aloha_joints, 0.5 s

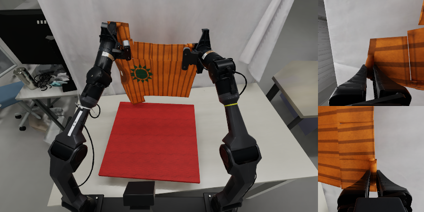R joints 13 101 -128 -2 45 -84, 498 -194 527, 96 18 -23, 23 -2 97, 11. L joints -23 109 -126 82 14 23, 522 127 606, 92 -14 36, 37 13 -92, 11. Camera -100 -50 889, 63 1 -78, -1 -100 -3
[-0.410, 1.899, -2.202, 1.438, 0.244, 0.404, 0.11, 0.221, 1.769, -2.234, -0.031, 0.782, -1.472, 0.11]

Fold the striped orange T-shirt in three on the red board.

[-0.441, 1.659, -1.904, 0.886, 0.324, 0.918, 0.00, 0.257, 1.585, -1.918, -0.061, 0.776, -1.418, 0.00]
